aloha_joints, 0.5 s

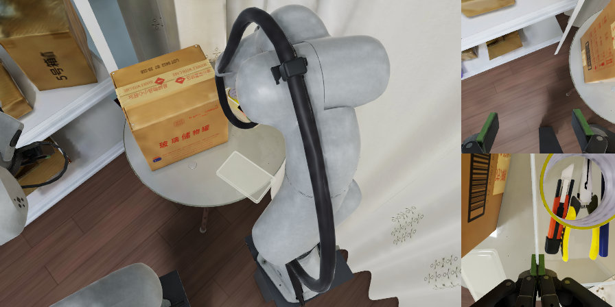R joints 11 9 -25 -143 19 143 -48, 427 -321 80, -8 15 -98, 34 -92 -17, 4. L joints 5 -62 5 -161 1 127 10, 349 276 395, 47 0 -88, -1 -100 -1, 91. Camera -119 5 1055, 41 -19 -89, -42 -91 0
[0.080, -1.088, 0.089, -2.815, 0.017, 2.216, 0.177, 1.00, 0.185, 0.148, -0.428, -2.497, 0.325, 2.489, -0.835, 0.05]

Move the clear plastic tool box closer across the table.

[0.080, -1.088, 0.089, -2.815, 0.017, 2.216, 0.177, 1.00, 0.178, -0.035, -0.473, -2.732, 0.217, 2.603, -0.765, 0.00]
